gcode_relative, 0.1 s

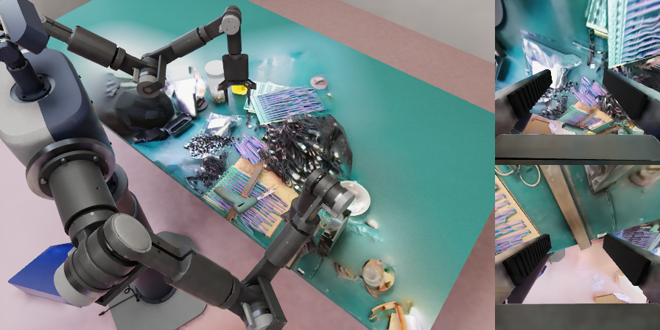R 444 -420 78, -6 0 -100, 1 -100 0, 75. L 572 150 104, -9 -20 -98, 86 -51 3, 74. Camera 98 -744 1125, 29 50 -82, 86 -51 -1

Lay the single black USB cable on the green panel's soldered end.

T2 G91 G1 X5.8 Y-10.9 Z-8.5 A-0.3 B0.7 C2.7 S74.4
